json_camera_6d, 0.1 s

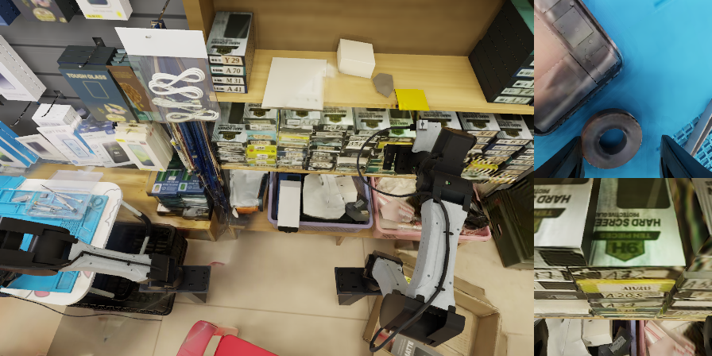R 368 -75 762, 4 -41 91, 100 2 -4, 98. L -711 252 846, 0 19 98, 55 -82 16, 48. Camera 874, -1 -52 -86
{"right": {"position": [0.368, -0.075, 0.762], "rotation": [0.000, -0.910, -0.414, 0.999, 0.018, -0.040], "gripper": 0.098}, "left": {"position": [-0.711, 0.252, 0.846], "rotation": [-0.838, -0.536, 0.101, 0.546, -0.823, 0.158], "gripper": 0.048}}

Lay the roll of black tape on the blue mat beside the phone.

{"right": {"position": [0.368, -0.075, 0.762], "rotation": [0.000, -0.910, -0.414, 0.999, 0.018, -0.040], "gripper": 0.098}, "left": {"position": [-0.711, 0.227, 0.805], "rotation": [-0.814, -0.573, 0.096, 0.564, -0.740, 0.366], "gripper": 0.047}}
